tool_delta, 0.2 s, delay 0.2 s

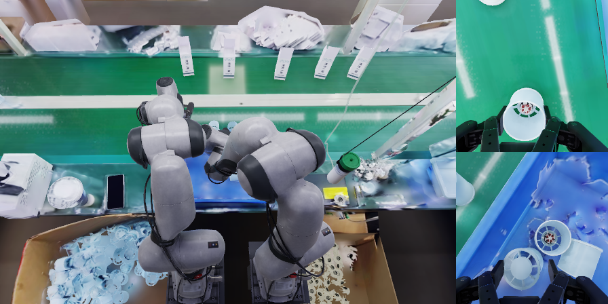R -2 1156 560, 23 96 16, 52 2 -85, 68. L -249 1185 757, 0 100 -1, -22 -1 -98, 55. Camera 1220, 1 89 46, 100 -1 0

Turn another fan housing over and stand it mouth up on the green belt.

R492505527498498500460 L498495503501501501530
